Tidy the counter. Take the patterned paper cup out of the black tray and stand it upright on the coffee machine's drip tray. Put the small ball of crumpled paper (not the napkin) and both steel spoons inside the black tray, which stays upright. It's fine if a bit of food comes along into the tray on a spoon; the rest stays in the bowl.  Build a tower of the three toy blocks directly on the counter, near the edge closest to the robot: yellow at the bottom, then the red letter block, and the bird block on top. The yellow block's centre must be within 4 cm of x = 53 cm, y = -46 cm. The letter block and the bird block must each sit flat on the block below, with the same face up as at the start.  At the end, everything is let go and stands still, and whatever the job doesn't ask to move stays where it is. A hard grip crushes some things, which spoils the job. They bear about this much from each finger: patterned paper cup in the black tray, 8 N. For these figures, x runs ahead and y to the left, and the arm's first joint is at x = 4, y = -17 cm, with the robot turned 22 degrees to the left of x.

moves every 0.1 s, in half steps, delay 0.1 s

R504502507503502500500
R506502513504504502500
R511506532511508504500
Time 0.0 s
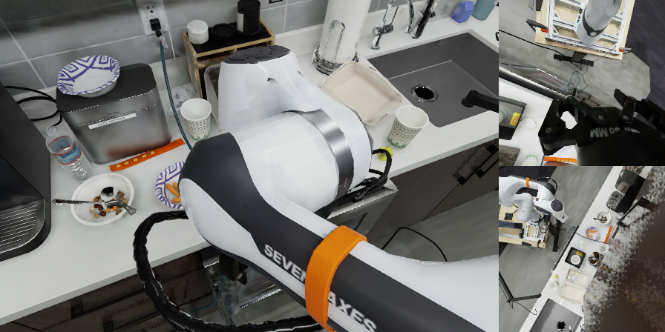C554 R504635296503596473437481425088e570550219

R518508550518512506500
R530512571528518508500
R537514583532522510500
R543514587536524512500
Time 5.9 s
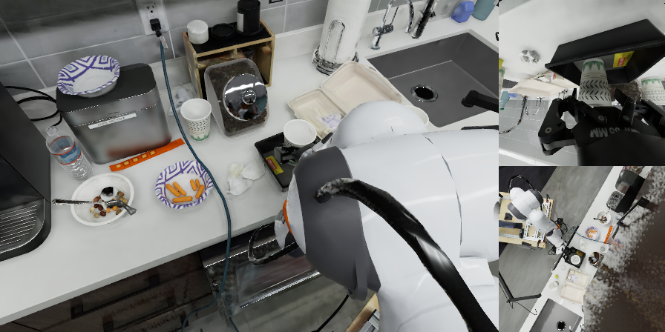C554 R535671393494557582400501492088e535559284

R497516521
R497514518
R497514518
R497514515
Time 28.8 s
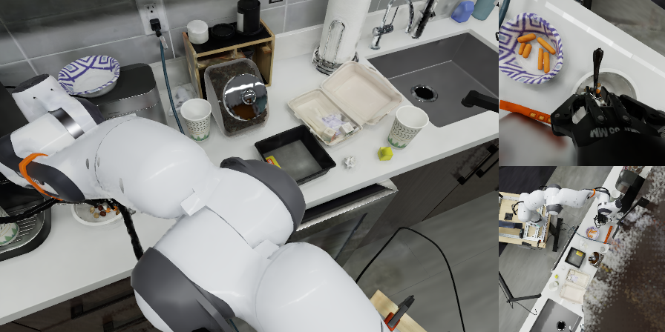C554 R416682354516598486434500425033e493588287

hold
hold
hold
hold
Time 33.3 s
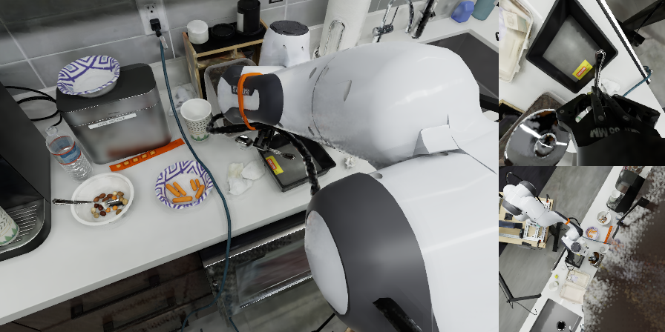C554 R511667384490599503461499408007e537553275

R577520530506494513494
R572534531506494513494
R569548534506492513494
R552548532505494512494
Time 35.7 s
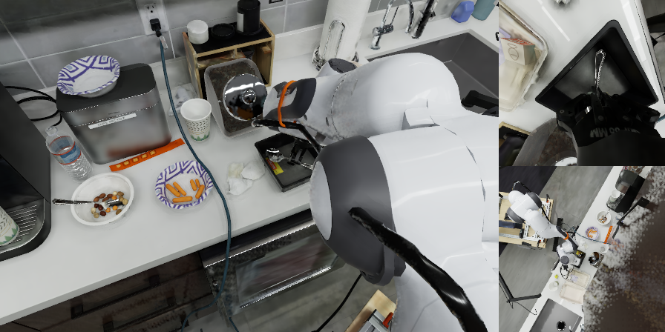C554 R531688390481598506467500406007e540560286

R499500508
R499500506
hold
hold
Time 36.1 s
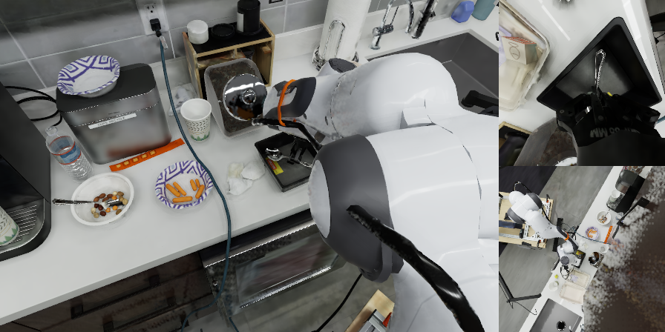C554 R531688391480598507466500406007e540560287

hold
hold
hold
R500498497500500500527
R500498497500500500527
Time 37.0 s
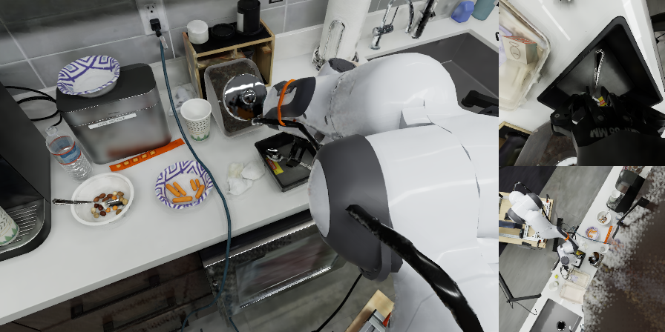C554 R531688391480598507466500406034e540560287

R502468496
R502450496500498500500
R498420491497496500500
R496400485497494500500
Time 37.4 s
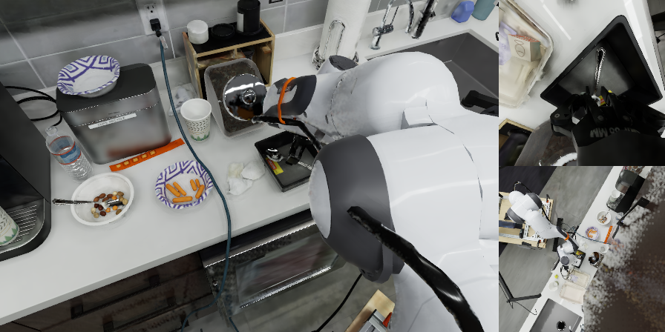C554 R531686392480598508467501406033e540560286

R484388477497492497500
R474388472496490495500
R444398458496488495500
R418406448496488493500
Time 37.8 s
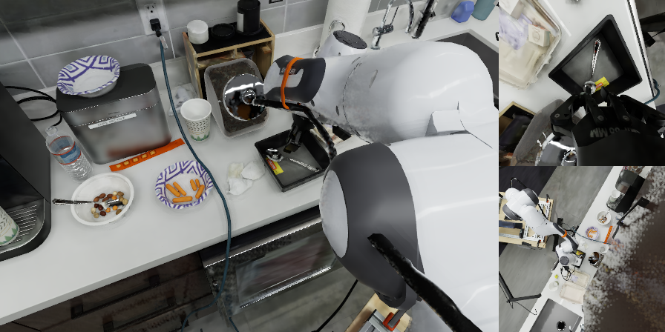C554 R527671392477597507472501404033e541556280

R406430445496490493500
R407448444496490493500
R421464445496492493500
R428480448496494493500
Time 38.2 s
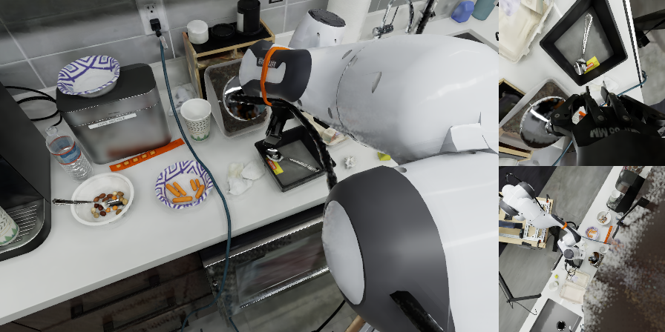C554 R511660388476597506480501402033e539552274

R431490448495494491500
R428494450495494491500
R425496450498494491500
R424496451498494491500
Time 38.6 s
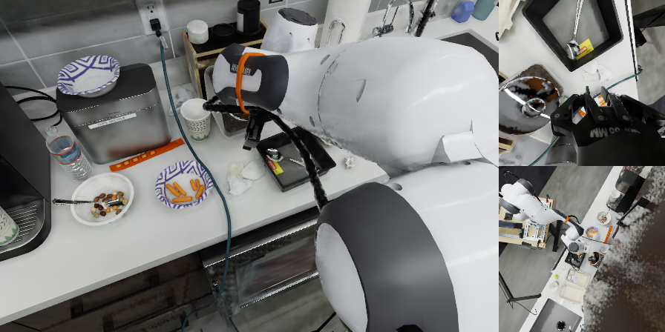C554 R498659383476597503486500401033e537552272

R426496454498494491500
R426496457499494493500
R426496460501494492500
R425496463501494492500
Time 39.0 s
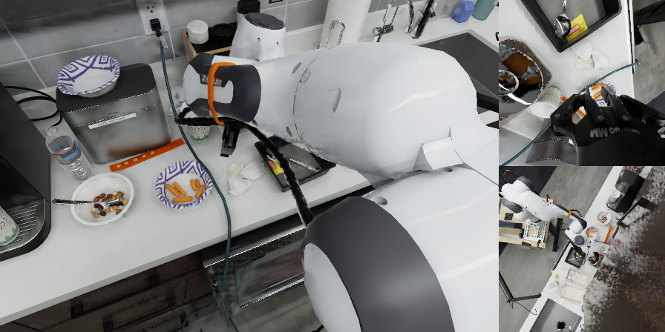C554 R484659377476597501491499400033e534552271

R422496468501494492500
R420496472504494492500
R420498475504496492500
R418502479504496492500
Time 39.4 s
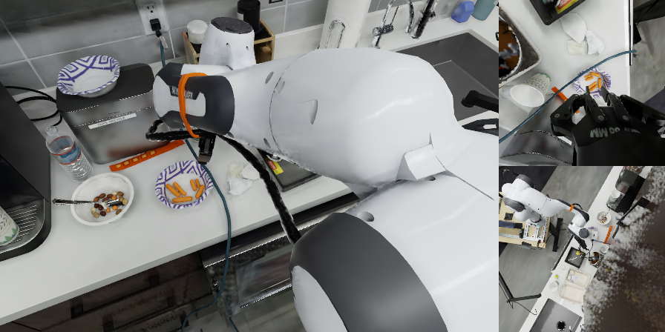C554 R470658371476597499497498400033e532552270

R416506483504496492500
R415508487504494492500
R413510489504494492500
R413510489504494492500
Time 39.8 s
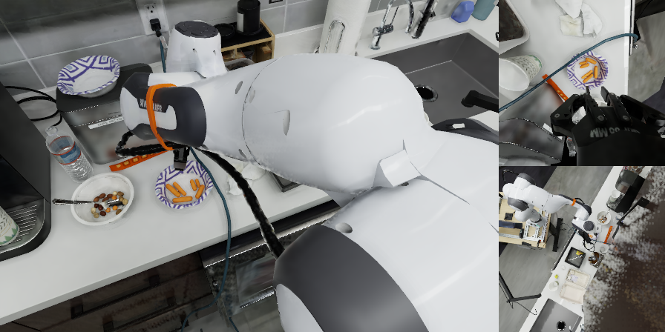C554 R457657366476597498503499400033e529553270

R413510489504494492500
R411510490504494492500
R411510490502494493500
R411512490501496492500
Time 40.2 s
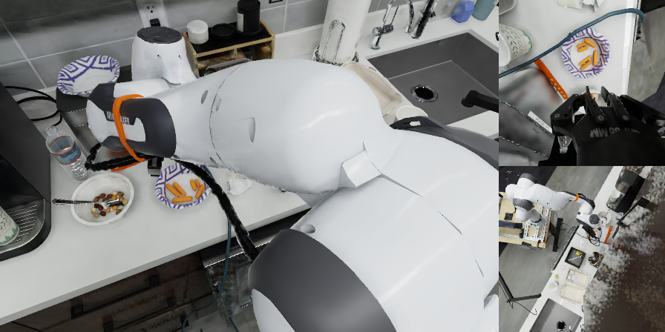C554 R442657363476597497509499400033e524555273

R411516490501496492500
R411518490502494490500
R411520490502494490500
R411522490502494490500
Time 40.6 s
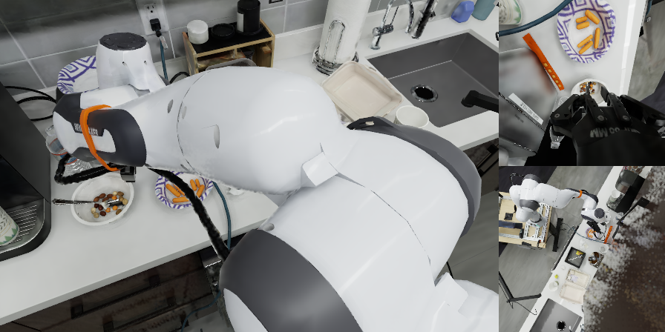C554 R428659359476597496514500401033e519558275

R416522492501494492500
R422520494501496492500
R439518498502498490500
R450514502502498490500
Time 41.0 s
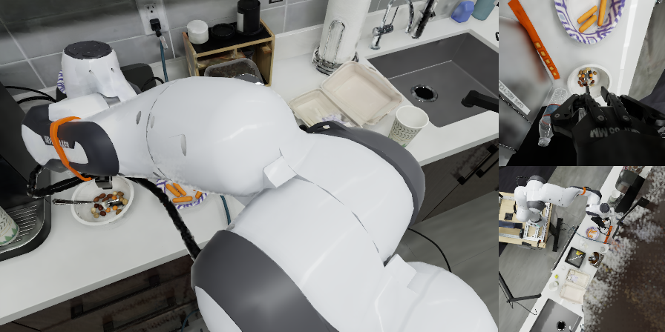C554 R415661356476597495519500402033e513563279

R460512502502500490500
R467510504502500490500
R474510503502500490500
R480510504502502490500
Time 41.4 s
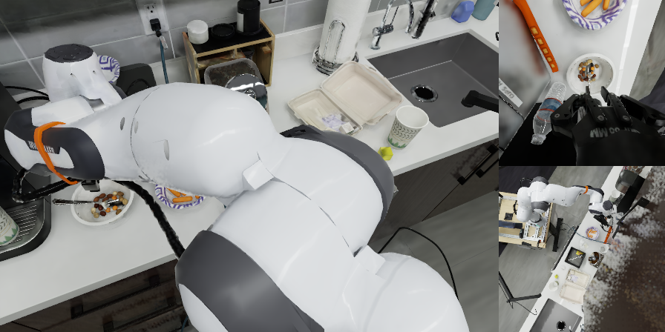C554 R408662355476597494522500402033e509566281

R484510503502502490500
R486510501502502490500
R486510501502502490500
R486510501502502490500
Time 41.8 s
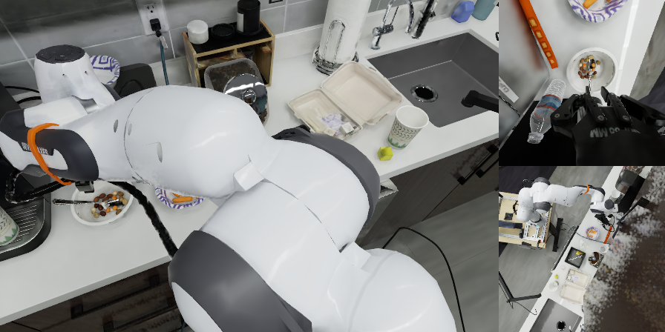C554 R405662355476597493524499403033e507568282

R490508503504504489500
R495508504504504489500
R501508504504504489500
R504506505504504492500
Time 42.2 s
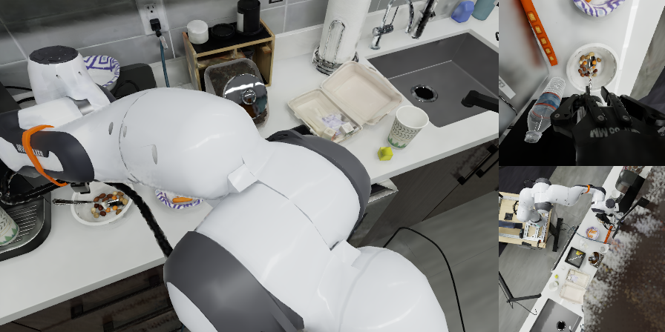C554 R403663355476597493524499403033e506570282

R505506503504506492500
R505506503504506492500
R504506502504504492500
R501504502502502493500
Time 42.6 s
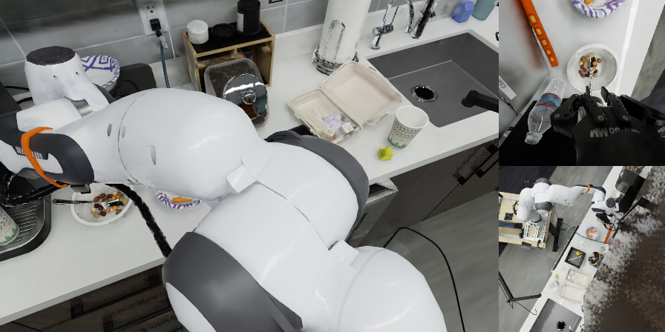C554 R403663355478597494523500403033e505570282

R501502502
R501502504
R504500505
R503500503
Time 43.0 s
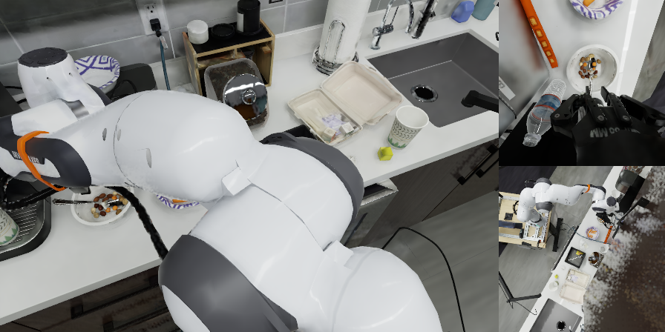C554 R403663355480598495522500403033e504571282

hold
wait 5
R500508497
R497514497
R495532494
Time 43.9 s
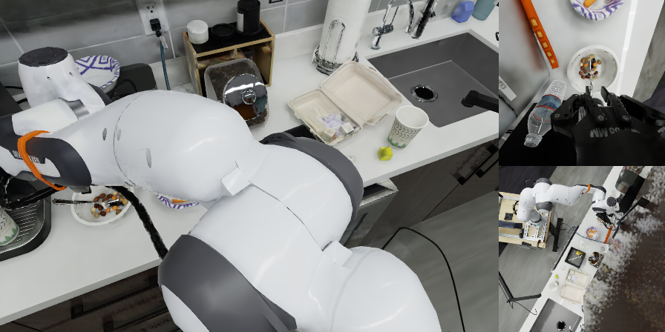C554 R403664355481598495522500403033e504571282

R492548494
R488564495
R485570497
R485568497
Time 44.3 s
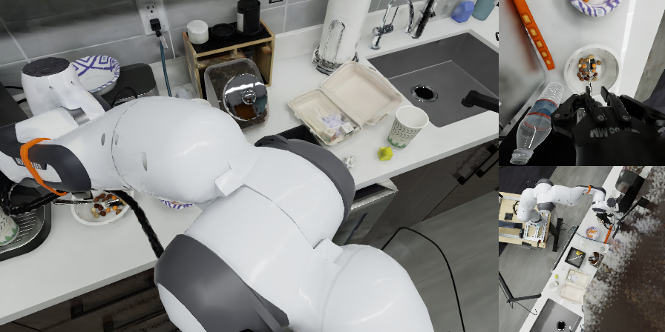C554 R402670354482598494523498403033e503573283

R486558499
R490542500
R493530501504502505500
R494524502504502505500
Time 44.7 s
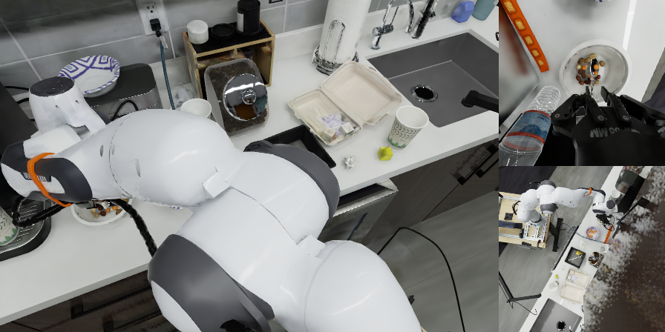C554 R400678353482598493523498403033e500576285

R494522502
R496522501
R494520499
R494520499
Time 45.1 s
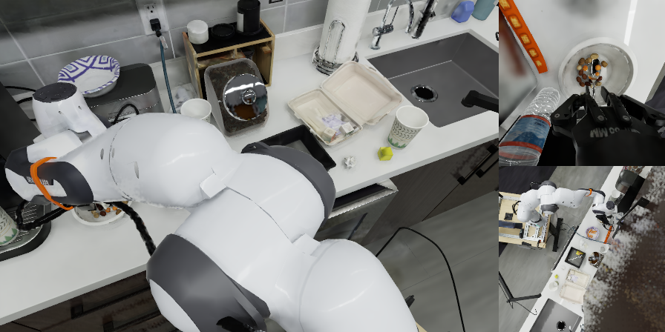C554 R400681353482598494523498403033e500578286

R494520499
R496516501
R496512501
R497506503
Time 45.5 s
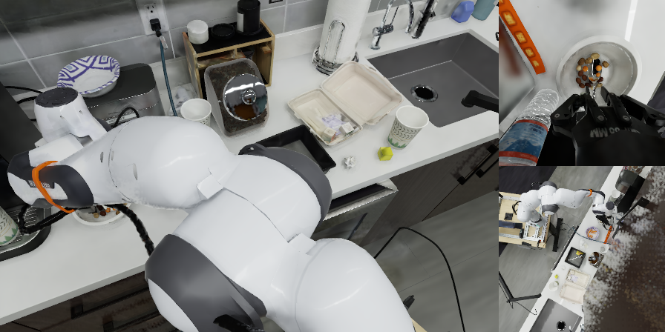C554 R399684353481598494523498403033e499579286

R497504503
hold
hold
hold
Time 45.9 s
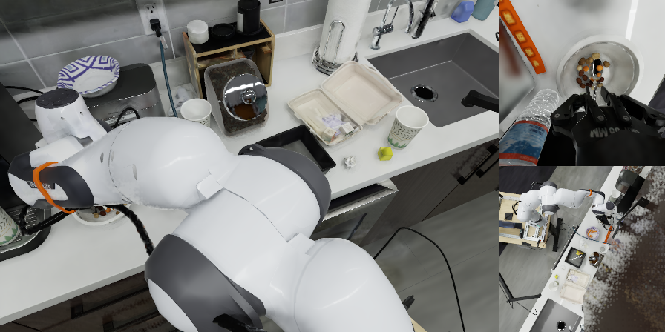C554 R399684353481598494523499403033e499579286

hold
R502500496
R502498496
R502496496
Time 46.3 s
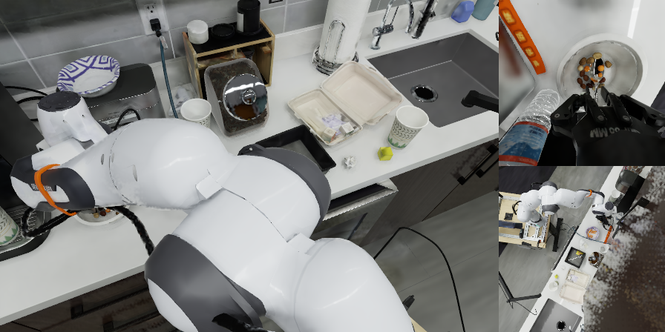C554 R399685354480598495522500402033e499579286

R503494497
R503494497
R503494497
R503494497
R503496497
R503496497
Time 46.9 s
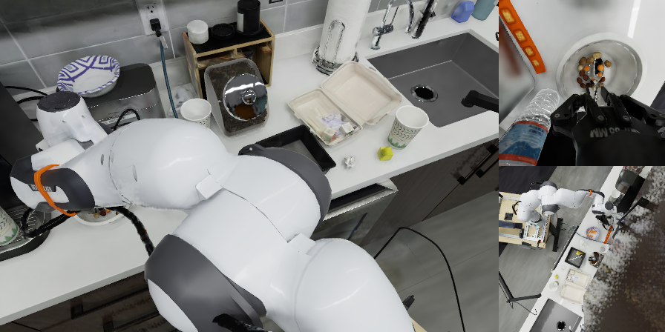C554 R399685353480598495522500403033e499579286

hold
hold
hold
hold
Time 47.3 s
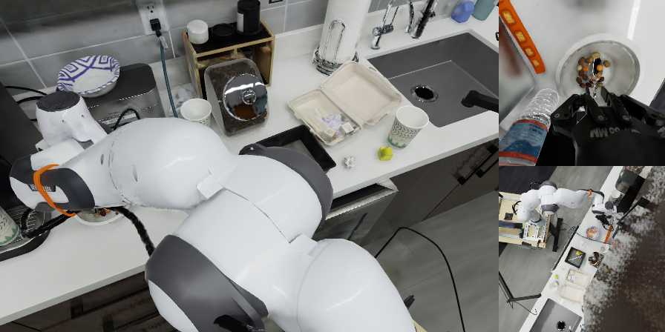C554 R399684353480598495522500402033e499578286

hold
R501500502500500500467
R501500502500500500467
R501500502500500500469
R501500502500500500479
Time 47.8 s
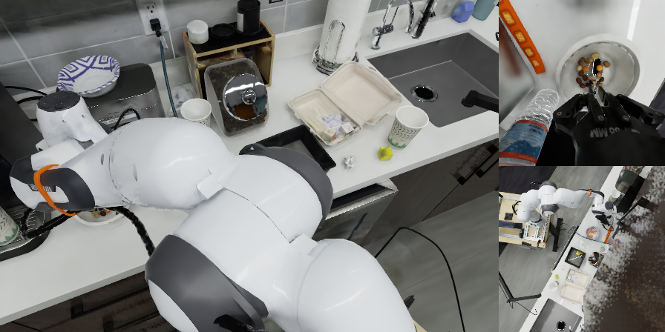C554 R399684353480598495522500402016e499578286

R500494500500500500489
R500490500500500500494
R501472502500500500494
R503456500500500500494
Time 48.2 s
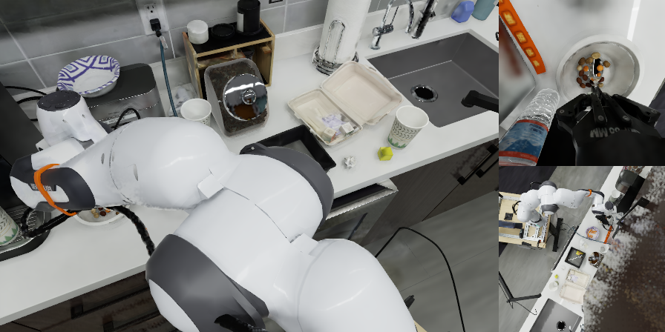C554 R399684353480598495522500402007e500578285

R520420502499504498494
R535390502497506497494
R570386500493520495494
R600394498491532492494
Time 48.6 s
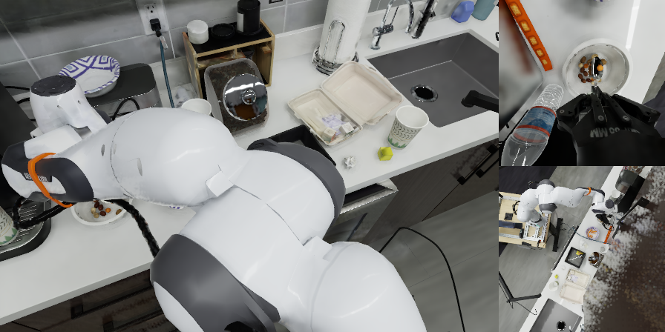C554 R401674355479598496519500402007e502574284

R613424493490540490494
R615450488487544490494
R609468485487544490494
R601476484486544493494
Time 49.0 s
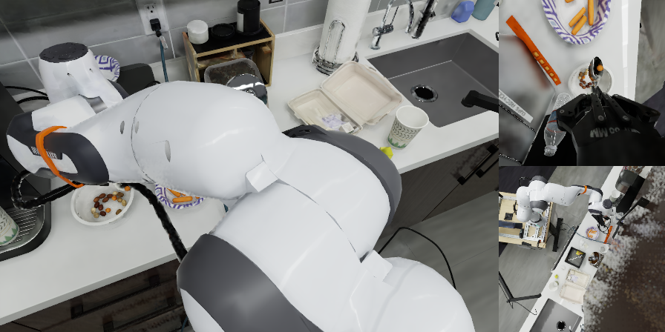C554 R416661356483599497500497400007e511564279

R596482488486544496494
R593482491486544496494
R592488499485544497494
R591490503485546497494
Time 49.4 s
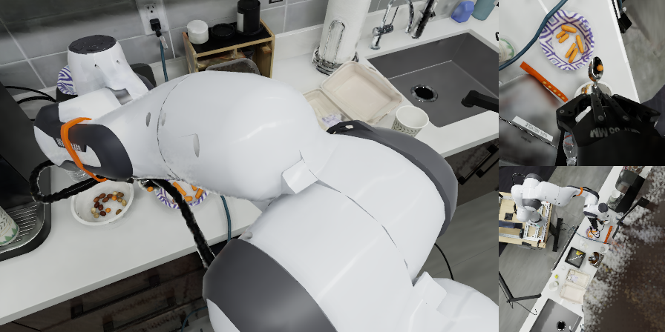C554 R431659357488599496478494403007e517559275

R587496509485546497494
R585500513486546499494
R582500515487544497494
R581500516487544497494
